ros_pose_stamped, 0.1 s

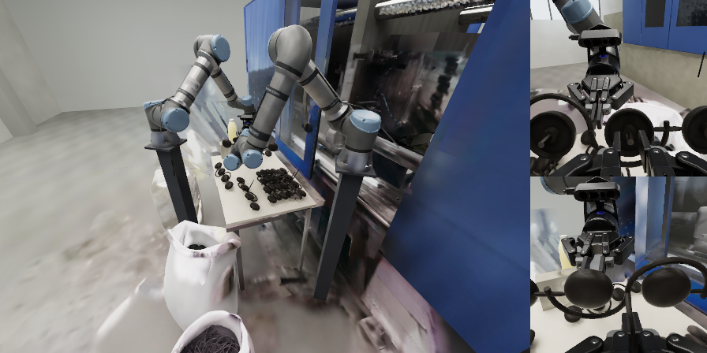R 121 57 249, 96 10 -25, 10 -99 -2, 6. L 195 111 273, -96 -10 -25, -11 99 0, 22. Camera -892 -316 745, 82 22 -53, 26 -97 0
right_pose: {position: {x: 0.1206, y: 0.0567, z: 0.2495}, orientation: {x: -0.791, y: -0.034, z: -0.610, w: 0.037}}
right_gripper: {position: 0.0063}
left_pose: {position: {x: 0.1948, y: 0.1108, z: 0.2730}, orientation: {x: 0.042, y: -0.788, z: 0.031, w: 0.613}}
left_gripper: {position: 0.0219}

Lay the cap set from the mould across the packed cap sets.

right_pose: {position: {x: 0.1106, y: 0.0418, z: 0.2545}, orientation: {x: -0.820, y: -0.051, z: -0.569, w: 0.036}}
right_gripper: {position: 0.0000}
left_pose: {position: {x: 0.2580, y: 0.1175, z: 0.2638}, orientation: {x: 0.083, y: -0.828, z: 0.027, w: 0.554}}
